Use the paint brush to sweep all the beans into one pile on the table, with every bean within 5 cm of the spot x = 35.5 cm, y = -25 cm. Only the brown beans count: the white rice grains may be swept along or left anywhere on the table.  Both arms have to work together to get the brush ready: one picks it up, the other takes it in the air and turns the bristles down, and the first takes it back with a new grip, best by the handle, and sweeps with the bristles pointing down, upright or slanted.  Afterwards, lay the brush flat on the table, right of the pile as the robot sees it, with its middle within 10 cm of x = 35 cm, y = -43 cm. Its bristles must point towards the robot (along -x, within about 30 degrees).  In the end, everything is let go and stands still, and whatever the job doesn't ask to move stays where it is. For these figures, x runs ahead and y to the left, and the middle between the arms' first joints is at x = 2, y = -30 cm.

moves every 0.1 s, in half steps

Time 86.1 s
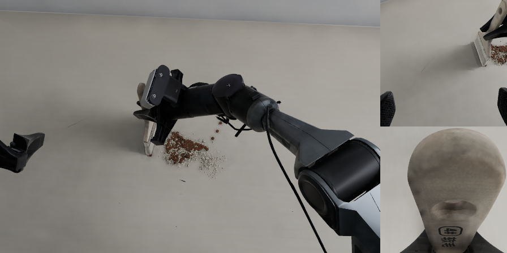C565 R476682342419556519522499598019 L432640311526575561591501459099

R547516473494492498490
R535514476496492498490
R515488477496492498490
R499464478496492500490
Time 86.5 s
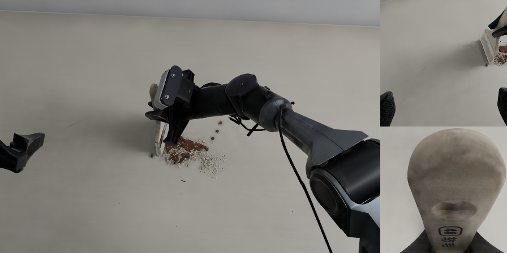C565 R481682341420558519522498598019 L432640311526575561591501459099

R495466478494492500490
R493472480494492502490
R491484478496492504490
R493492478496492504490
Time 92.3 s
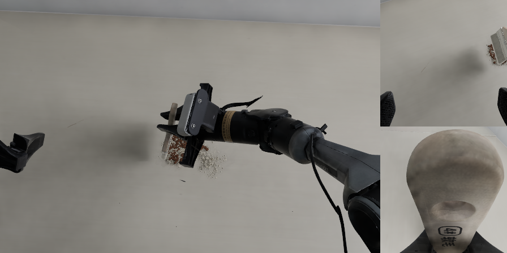C565 R488674331414542528524485596019 L432640311526575561591501459099

R510494473539524474490
R507500478536522468490
R507508480532518464490
R507516488524516457490
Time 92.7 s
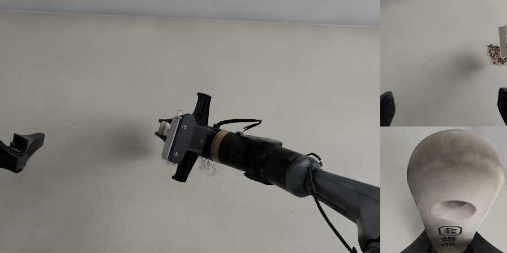C565 R488672326426547548529458586019 L432640311526575561591501459099

R510522493515514453490
R512528501507512450490
R510526507501510450490
R513528513493508450490
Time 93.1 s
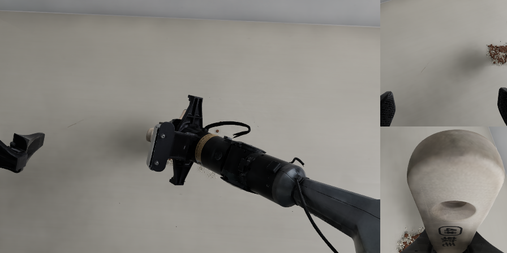C565 R489674327443561554521447582019 L432640311526575561591501459099

R515538517487506449490
R523546521475500453490
R529546522464498460490
R539538522456490474490
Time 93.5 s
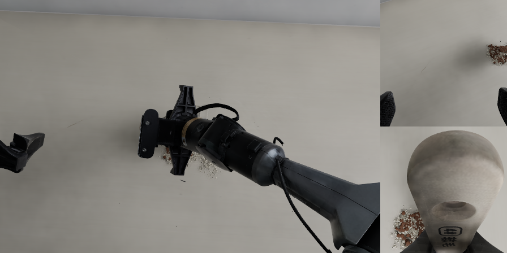C565 R490678330458576549511451586019 L432640311526575561591501459099

R551532523451488485490
R557526521452482501490
R557522517451480511490
R561514513455480523490
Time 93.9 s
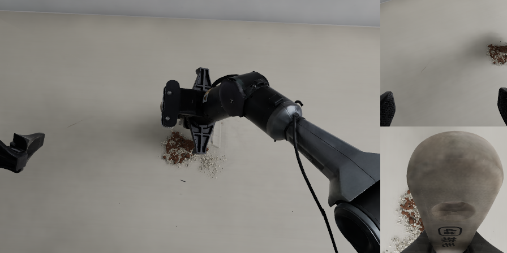C565 R500681337455586523505476597019 L432640311526575561591501459099

R563508510460480530490
R565504508468484538490
R564500506472486542490
R564500504476490543490
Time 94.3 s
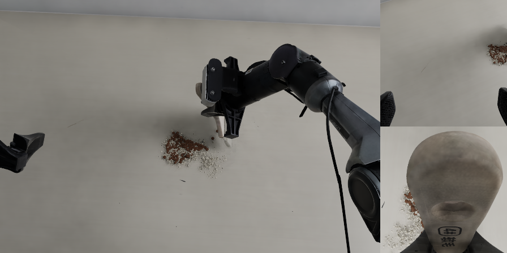C565 R510680341440579510503490599019 L432640311526575561591501459099

R564502500479492545490
R540526492484492533490
R517548487489492519490
R471540478491492515490
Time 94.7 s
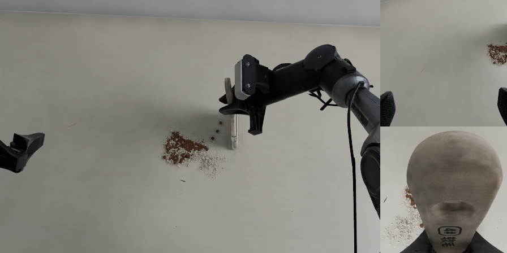C565 R519682343426568504503497600019 L432640311526575561591501459099

R436522474493494516490
R412510471493496520490
R404510471493496520490
R426512474493496516490
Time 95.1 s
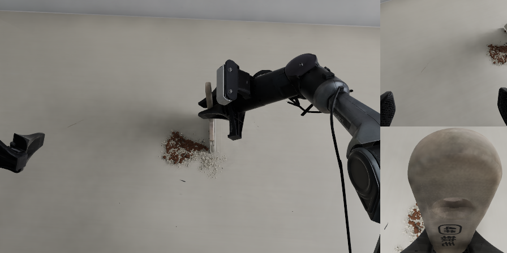C565 R507682341420560503502498600019 L432640311526575561591501459099

R437512478493496514490
R443512479493496512490
R447512481493498512490
R459512482495496510490
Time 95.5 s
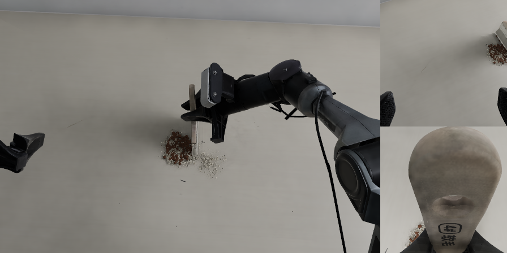C565 R498682340417555503502499600019 L432640311526575561591501459099

R475486485494496506490
R489460487496496502490
R493464488
R495472486496496502490
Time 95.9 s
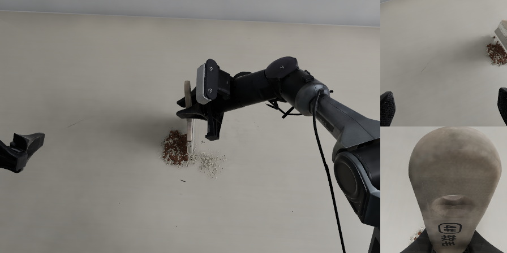C565 R497679340417555504504499600019 L432640311526575561591501459099

R493484482496494504490
R495492480496494504490
R495492480496492502490
R495494480496494502490
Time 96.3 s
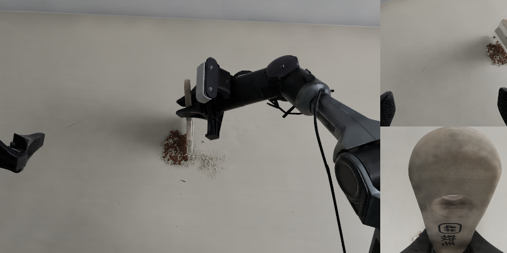C565 R497678340416555503503499600019 L432640311526575561591501459099

R495494484496494502490
R495496490
R500500494
hold
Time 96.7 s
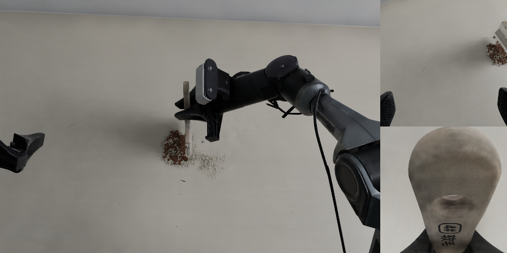C565 R496677338416554500501501600019 L432640311526575561591501459099

hold
hold
R495498510500516498490
R489494519500532496490
R486492529502546494490
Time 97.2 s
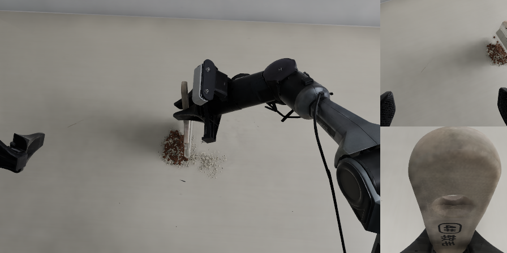C565 R495677338417556507509501600019 L432640311526575561591501459099

R484490537502552494490
R488490543502554496490
R493492545500556496490
R497496544500556498490
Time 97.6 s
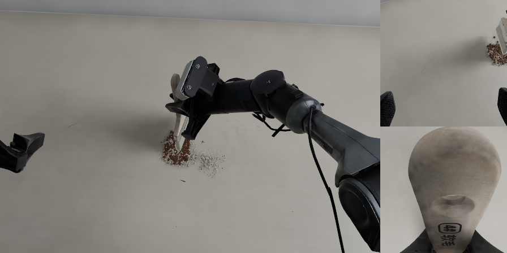C565 R492675343424558529535499594019 L432640311526575561591501459099

R501498544500556498490
R502500542500556500490
R506500542502556502490
R508498540502556504490
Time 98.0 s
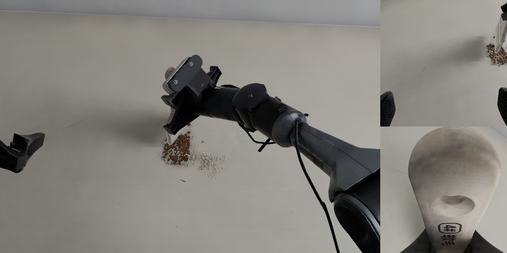C565 R491676348435559548559499581019 L432640311526575561591501459099

R512498539504556502490
R516496537504558504490
R518498533506556506490
R520502531506556506490
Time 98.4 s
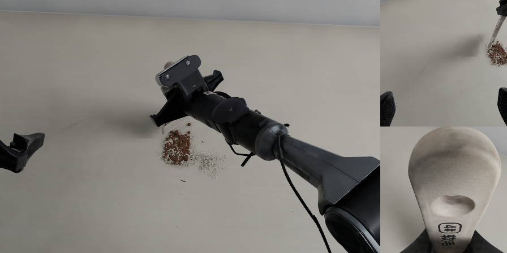C565 R492675353450556566580500560019 L432640311526575561591501459099

R520506529508556508490
R519514525510554505490
R519516523512554503490
R519514521514552503490
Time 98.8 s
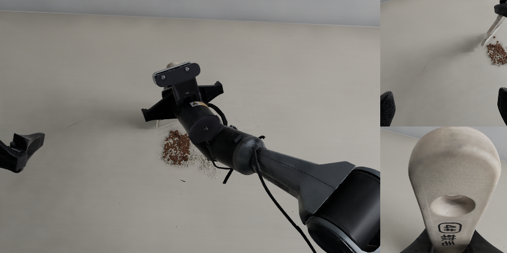C565 R493676355468552580593501536019 L432640311526575561591501459099

R519510521514554505490
R517528515512538503490
R517546511508524502490
R517540487506512500490
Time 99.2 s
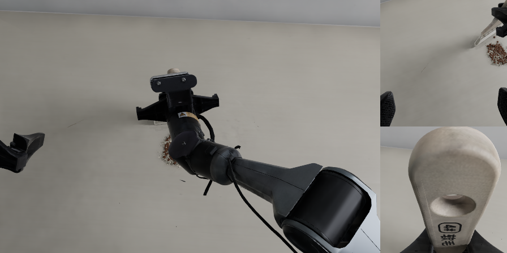C565 R494681355481547586598503520019 L432640311526575561591501459099

R522526465504506496490
R525514448504504494490
R525514446502504496490
R522514457
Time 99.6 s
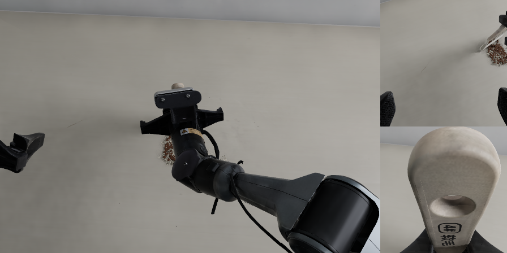C565 R496681349482546587598502519019 L432640311526575561591501459099

R515484479
R512456497
R510460503
R506470506
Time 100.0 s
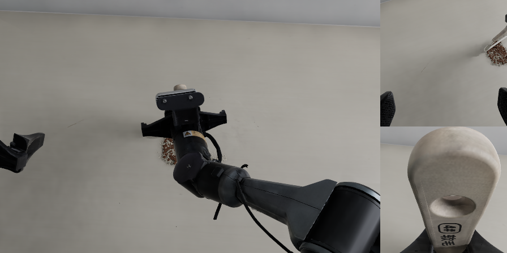C565 R497678346483547587598502518019 L432640311526575561591501459099

R504482506
R504490506
R502490506
R502490506
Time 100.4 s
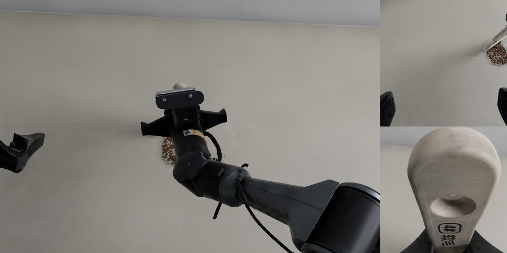C565 R497677346483547587598501518019 L432640311526575561591501459099

R504492506
R504496504
R504496502
R504498502
